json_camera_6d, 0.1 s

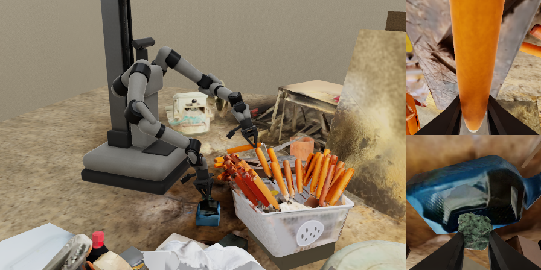R 20 278 1678, 20 95 25, 35 -31 88, 23. L 244 49 1742, 36 93 8, -1 -8 100, 25. Camera 941, 0 -94 -34
{"right": {"position": [0.020, 0.278, 1.678], "rotation": [-0.914, 0.090, 0.395, 0.352, -0.306, 0.885], "gripper": 0.023}, "left": {"position": [0.244, 0.049, 1.742], "rotation": [-0.934, 0.356, 0.019, -0.011, -0.081, 0.997], "gripper": 0.025}}

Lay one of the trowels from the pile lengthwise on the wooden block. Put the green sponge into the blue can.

{"right": {"position": [0.024, 0.286, 1.680], "rotation": [-0.913, 0.101, 0.396, 0.348, -0.315, 0.883], "gripper": 0.020}, "left": {"position": [0.246, 0.052, 1.726], "rotation": [-0.928, 0.365, 0.075, 0.054, -0.069, 0.996], "gripper": 0.000}}
